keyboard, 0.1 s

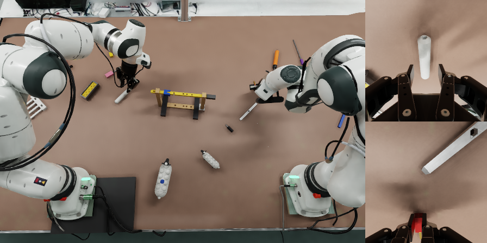R 398 1037 566, -3 94 34, -100 0 -8, 15. L -300 1003 551, -32 87 -39, 76 -1 -65, 44. Camera 1055, 0 94 34, 100 0 0

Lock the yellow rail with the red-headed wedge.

R> x15 L> x1
